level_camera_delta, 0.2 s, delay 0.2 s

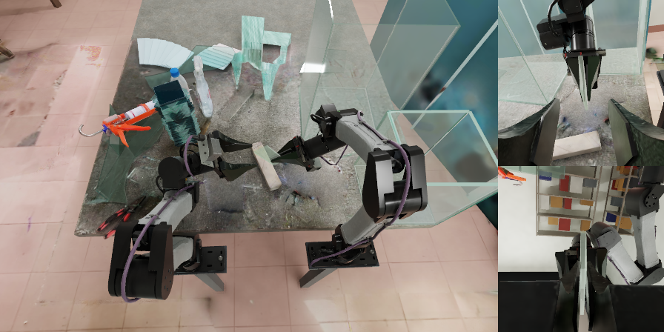R 62 662 406, -87 47 -15, 23 11 -97, 5. L -12 601 382, 97 -16 18, 21 19 -96, 53. Camera 868, -2 87 50, 100 2 0

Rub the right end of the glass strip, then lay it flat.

R500489498503501509495 L505502500496501501501
